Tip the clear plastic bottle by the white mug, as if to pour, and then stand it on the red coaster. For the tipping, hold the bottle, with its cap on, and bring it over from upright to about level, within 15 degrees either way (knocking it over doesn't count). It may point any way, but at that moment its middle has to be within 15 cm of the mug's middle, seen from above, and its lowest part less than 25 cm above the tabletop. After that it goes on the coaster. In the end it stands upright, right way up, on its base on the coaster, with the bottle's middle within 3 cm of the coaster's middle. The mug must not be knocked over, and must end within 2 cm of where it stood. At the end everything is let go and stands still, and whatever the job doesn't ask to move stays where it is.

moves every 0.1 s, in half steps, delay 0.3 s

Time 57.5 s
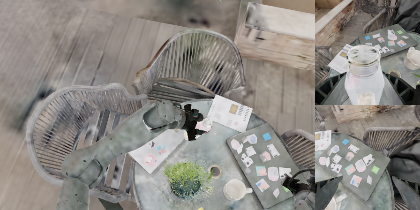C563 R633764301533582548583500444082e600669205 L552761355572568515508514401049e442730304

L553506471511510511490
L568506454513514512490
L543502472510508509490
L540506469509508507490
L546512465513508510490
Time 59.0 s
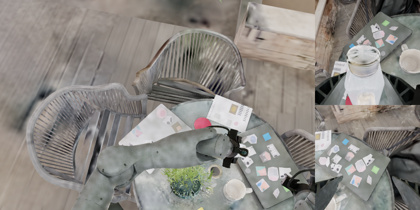C563 R633764301533582548583500444082e600669205 L583766332559578520476541412049e470718303

L513504484512512504490
L510504487512510504490
L510504487515510505490
L512504482515510505490
L509500490507506502490
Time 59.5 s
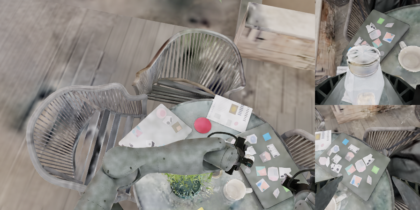C563 R633764301533582548583500444082e600669205 L587768328557579524466549420049e473716302

L509502490507506502490
L509502490512506502490e508484499
L512504487514508503490e510484498
L509502490512508504490
L506500493523526508490
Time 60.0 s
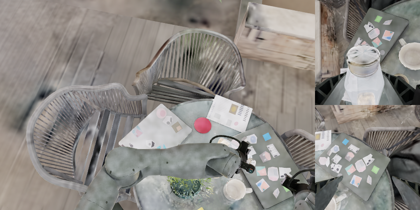C563 R633764301533582548583500444082e600669205 L588769325557578527460554426049e475714302

L503498497534544516490
L498500501543556522490
L501498502548562524490
L499500503549562526490
L499498503549562526490
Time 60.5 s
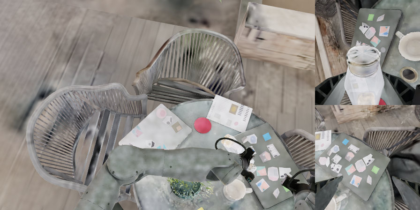C563 R633764301533582548583500444082e600669205 L590769323557577529440563451049e477708302

L499498503541554522490
L499498503535544518490
L501498502521524509490e502494499
L500500500505508502490e498506501
L502502495
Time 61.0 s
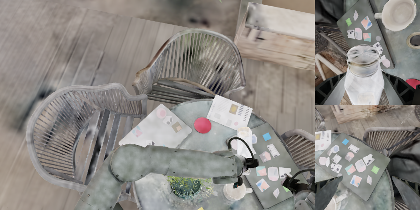C563 R633764301533582548583500444082e600669205 L590769323556577529418555514049e479696301

hold
hold
hold
hold
L501500502489482494490
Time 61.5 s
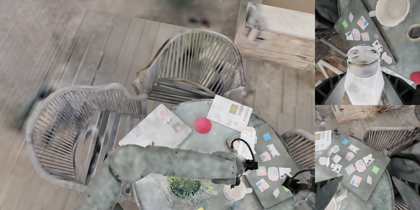C563 R633764301533582548583500444082e600669205 L590769323557577529418552523049e479696300

L500500500475464486490
L500502500462450481490
L498502501454440477490
L499502498454438477490
L499502498454442477490
L498502512466456484490e493548498
L494504528475466491490e497536497
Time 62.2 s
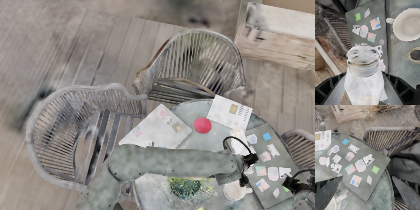C563 R633764301533582548583500444082e600669205 L590769324556577531427564474049e478703301

L490504540480470493490
L489504547480470493490
L484506558482470492490
L482508568482468492490
L479510571484470491490
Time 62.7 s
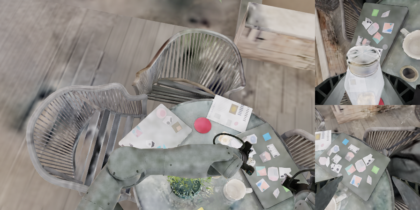C563 R633764301533582548583500444082e600669205 L589769330555578530451559436049e477712301

L479512571485472489490
L485510549488480492490
L479514551490480491490
L478514558489476489490
L479516549490480491490
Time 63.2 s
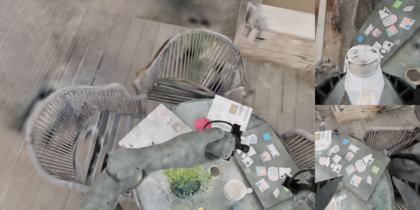C563 R633764301533582548583500444082e600669205 L584771346553578532474551418049e477716300

L479518549491480488490
L476522554490476485490
L474522549491480488490
L475522546492480486490
L474524553491476482490
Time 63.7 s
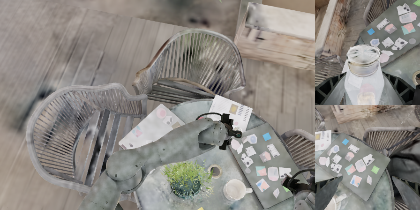C563 R633764301533582548583500444082e600669205 L580774359555576536495546411049e476720300

L474526543491482488490
L473526541492482484490
L472528548493476477490
L473528536494482485490
L478524526492484484490
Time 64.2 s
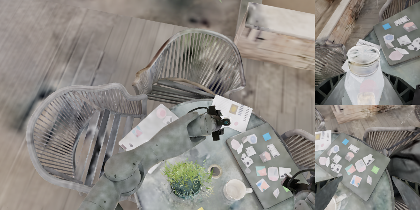C563 R633764301533582548583500444082e600669205 L574780371557571541516539409049e474725299

L482518531490480476490
L475528534488474475490
L477526528488474475490
L486518519487478473490
L483518517487480473490
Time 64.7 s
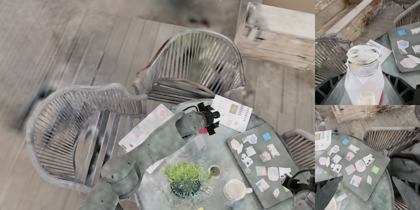C563 R633764301533582548583500444082e600669205 L568785380562563548539528412049e472730298

L485516517490482474490
L487516516492482475490
L488514513496486478490
L487514511498490479490
L492516507500496489490
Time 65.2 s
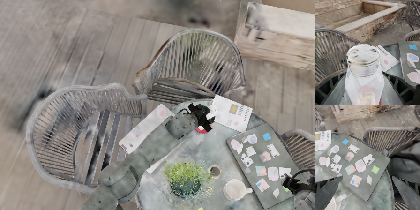C563 R633764301533582548583500444082e600669205 L564789386566552554559508420049e470736295

L494522502
L504512499
L506508498
L506510498
L506506498
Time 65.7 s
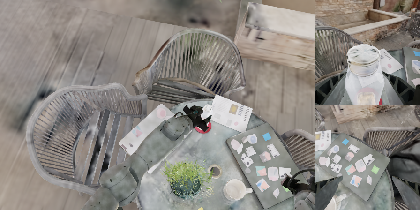C563 R633764301533582548583500444082e600669205 L562793388568546558565500424049e471738294

L506504498
L504504500
L504502499
Le500498500
hold
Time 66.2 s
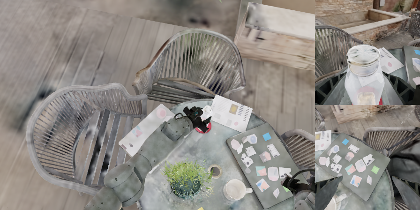C563 R633764301533582548583500444082e600669205 L562796388568545557564500423049e474736293

hold
hold
L500500500500500500535
L500500500500500500535
L500500500500500500525
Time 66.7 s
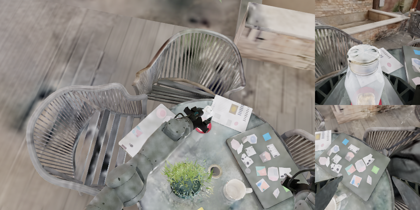C563 R633764301533582548583500444082e600669205 L563796388568545557564500423049e476735293

L500500500500500500506
hold
hold
hold
L491488493
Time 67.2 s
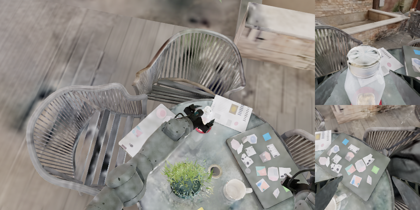C563 R633764301533582548583500444082e600669205 L563796388568545557564500423082e474736293

L480476487500502500500
L462462474501506497500
L451450470502506499500
L447442469502506499500
L448438473
L453446478499504498500
L460452481
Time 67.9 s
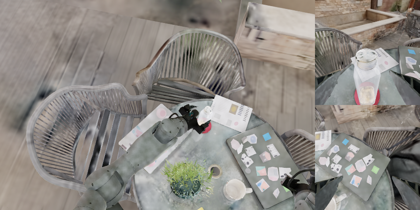C563 R633764301533582548583500444082e600669205 L555787382570546555562501421082e455746293

L477474492
L493490498
hold
hold
hold
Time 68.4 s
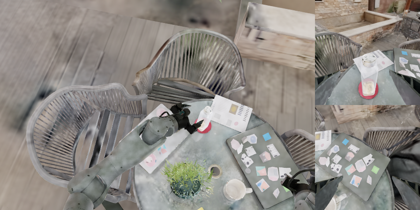C563 R633764301533582548583500444082e600669205 L546777378571545553560500420082e442749292

hold
hold
hold
hold
hold
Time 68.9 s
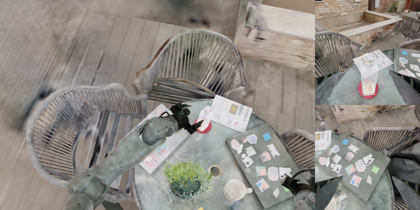C563 R633764301533582548583500444082e600669205 L546777378571545553560500420082e442750292

hold
hold
hold
hold
hold
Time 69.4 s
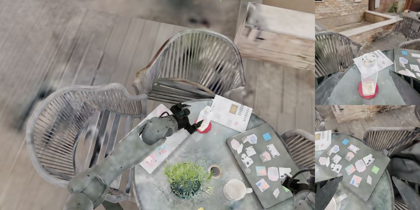C563 R633764301533582548583500444082e600669205 L546777378571545553560500420082e442750292

done
